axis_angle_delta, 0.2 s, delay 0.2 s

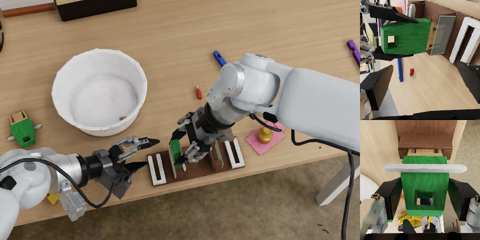R 557 -2 82, 3 50 -86, -100 3 -1, 52. L 570 51 84, 23 -84 -50, -20 46 -86, 80. Camera 181 80 1010, 44 -11 -89, -24 -97 0

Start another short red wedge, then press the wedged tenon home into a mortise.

right position: -0.3 -0.4 -1.8; rotation: -0.82 0.58 -0.02 0.7; gripper: 1.1
left position: 0.0 0.0 0.0; gripper: 8.0
